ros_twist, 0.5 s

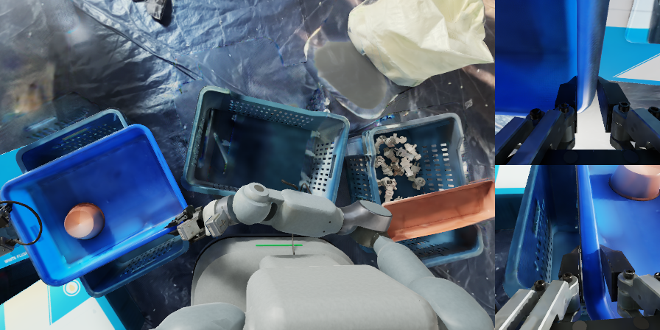R 116 351 320, -31 77 -55, 89 44 12, 18. L 189 789 321, 40 13 -91, -45 89 -7, 17. Camera 297 218 1253, 1 -11 -99, 0 -99 11

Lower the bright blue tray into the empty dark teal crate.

right_twist: {linear: {x: 0.004, y: -0.009, z: 0.038}, angular: {x: 0.00, y: 0.00, z: -0.01}}
right_gripper: {position: 0.000}
left_twist: {linear: {x: 0.004, y: -0.009, z: 0.039}, angular: {x: 0.00, y: 0.00, z: 0.00}}
left_gripper: {position: 0.000}
